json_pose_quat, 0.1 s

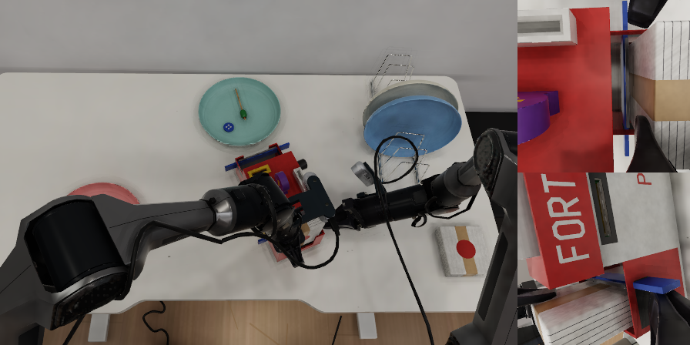R 281 -158 59, -6 85 -53, 3 -53 -85, 3. L 237 -70 119, 10 -22 -97, -92 -39 -1, 28. Camera -2 1 854, 44 -2 -90, -1 -100 2
{"right": {"position": [0.281, -0.158, 0.059], "rotation": [0.484, -0.874, -0.028, 0.019], "gripper": 0.003}, "left": {"position": [0.237, -0.070, 0.119], "rotation": [0.062, 0.826, -0.550, 0.105], "gripper": 0.028}}

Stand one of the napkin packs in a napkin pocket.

{"right": {"gripper": 0.002}, "left": {"position": [0.237, -0.070, 0.109], "gripper": 0.022}}
